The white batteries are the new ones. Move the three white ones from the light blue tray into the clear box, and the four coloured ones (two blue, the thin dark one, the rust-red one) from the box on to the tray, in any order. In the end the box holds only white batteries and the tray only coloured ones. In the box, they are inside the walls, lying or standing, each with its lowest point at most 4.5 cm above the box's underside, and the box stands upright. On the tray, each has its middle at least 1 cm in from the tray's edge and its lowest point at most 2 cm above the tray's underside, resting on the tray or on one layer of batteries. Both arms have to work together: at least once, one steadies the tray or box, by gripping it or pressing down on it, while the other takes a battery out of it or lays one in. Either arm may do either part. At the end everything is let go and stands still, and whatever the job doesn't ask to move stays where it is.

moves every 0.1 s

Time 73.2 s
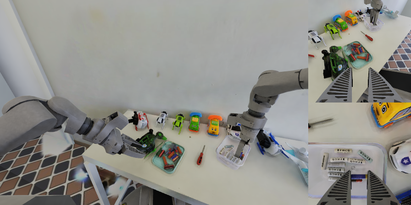C528 R613642367501600501570499571047e628524298 L487613346562575524537500407045e388558260 E500530

R500500499500500500493 L500500500500500500516
L500500500500500500506
R500500500500500500504
hold
R500500500500500499490
hold
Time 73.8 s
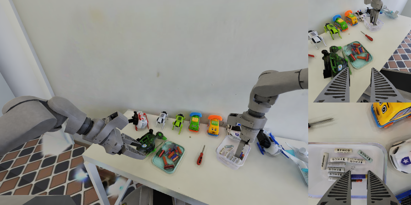C528 R613642367501600501570499571047e628524298 L487613346562575524537500407060e388558260 E500530

R500500499500500500504
R500494499
R500487500
R501472501
R502461500
